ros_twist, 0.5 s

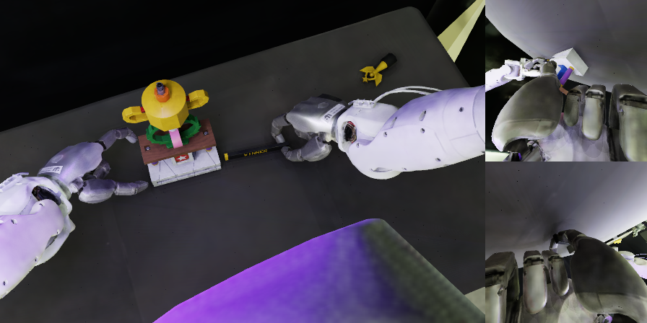R 482 -170 13, 4 50 -86, -100 9 0, 4, tips -25 -90 193, -21 -98 190, -14 -76 99, 6 -79 90, 22 -88 79. L 529 105 57, -5 -63 -78, 100 -8 0, 79, tips -56 53 198, -54 145 199, -18 73 100, 1 74 93, 22 80 85. Camera 187 29 789, 35 -14 -93, -37 -93 0

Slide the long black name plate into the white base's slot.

right_twist: {linear: {x: 0.000, y: 0.000, z: 0.000}, angular: {x: 0.00, y: 0.00, z: 0.00}}
right_gripper: {position: 0.000}
right_thumb: {thumb_x: 0.000, thumb_y: 0.000, thumb_z: 0.000}
right_index: {index_x: 0.000, index_y: 0.000, index_z: 0.000}
right_middle: {middle_x: 0.000, middle_y: 0.000, middle_z: 0.000}
right_ring: {ring_x: 0.000, ring_y: 0.000, ring_z: 0.000}
right_little: {little_x: 0.000, little_y: 0.000, little_z: 0.000}
left_twist: {linear: {x: 0.007, y: -0.006, z: -0.012}, angular: {x: -0.01, y: -0.01, z: -0.01}}
left_gripper: {position: 0.082}
left_thumb: {thumb_x: 0.000, thumb_y: 0.000, thumb_z: 0.000}
left_index: {index_x: 0.000, index_y: 0.000, index_z: 0.000}
left_middle: {middle_x: 0.000, middle_y: 0.000, middle_z: 0.000}
left_ring: {ring_x: 0.000, ring_y: 0.000, ring_z: 0.000}
left_little: {little_x: 0.000, little_y: 0.000, little_z: 0.000}
